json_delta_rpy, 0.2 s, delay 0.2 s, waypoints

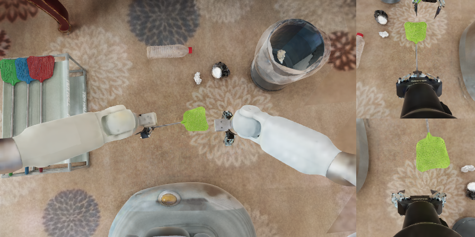R 390 -248 86, 1 6 -100, 100 -1 1, 100. L 407 57 138, 4 -25 -97, -99 -14 0, 5. Camera 309 -32 1063, 14 -2 -99, -4 -100 1

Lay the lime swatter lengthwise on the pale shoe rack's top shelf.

{"right": {"position": {"x": -1.0, "y": -0.1, "z": -0.1}, "rotation": {"roll": -0.7, "pitch": 0.3, "yaw": -0.1}, "grip": 1.00}, "left": {"position": {"x": 15.2, "y": 69.2, "z": 94.9}, "rotation": {"roll": -0.8, "pitch": 0.1, "yaw": 14.9}, "grip": 0.00}}
